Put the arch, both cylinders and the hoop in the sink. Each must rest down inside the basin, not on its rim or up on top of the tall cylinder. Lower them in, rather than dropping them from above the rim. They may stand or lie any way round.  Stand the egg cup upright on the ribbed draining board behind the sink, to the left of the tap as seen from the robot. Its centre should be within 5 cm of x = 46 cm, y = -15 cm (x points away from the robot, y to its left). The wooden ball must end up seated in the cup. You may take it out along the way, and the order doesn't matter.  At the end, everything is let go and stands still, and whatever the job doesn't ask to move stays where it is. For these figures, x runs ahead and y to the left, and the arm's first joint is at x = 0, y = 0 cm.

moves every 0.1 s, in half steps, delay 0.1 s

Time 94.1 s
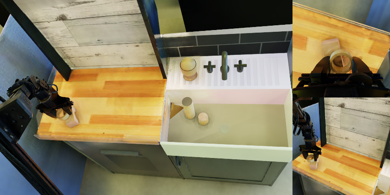C558 R397667342498600501401498485039

R501502496498498499462
R501486496
R501468496
R501452498
R499446502
R498462506
R498480506
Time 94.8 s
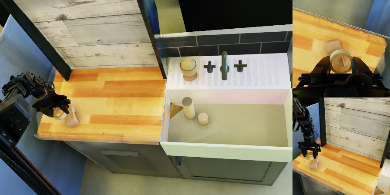C558 R397661340499600499401499484039

R499492504
R499494504
R499492504
R499494502
R499494504
R499496504
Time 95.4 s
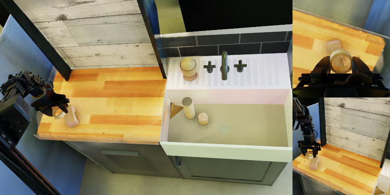C558 R397661340499600499401498484039

hold
hold
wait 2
R529504496500502500490
R561510491
R602512485500508500490
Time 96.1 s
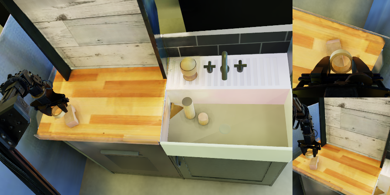C558 R398660340498600500402498483039

R630516484500516500490
R648516484500522500490
R654516484499526502490
R656516483499530502490
R658516479500532500490
